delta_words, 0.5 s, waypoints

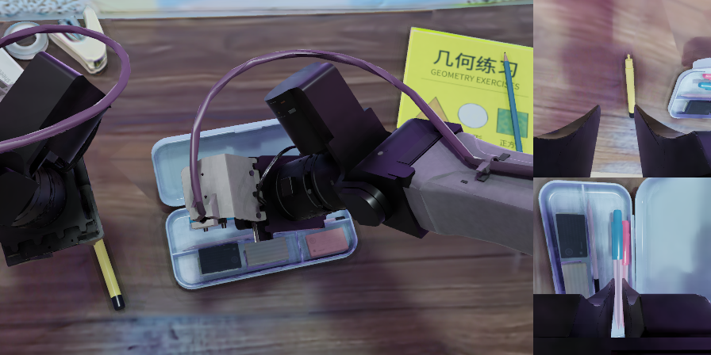R 34 667 261, -60 80 9, -18 -24 95, 8. L -163 630 209, -3 95 30, 95 -6 31, 40. Camera 699, 6 91 41, 100 -6 0

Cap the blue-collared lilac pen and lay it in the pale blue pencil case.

R up 5 tipaway 0 open 15 L right 1 down 2 away 1 ccw 1 tipleft 1
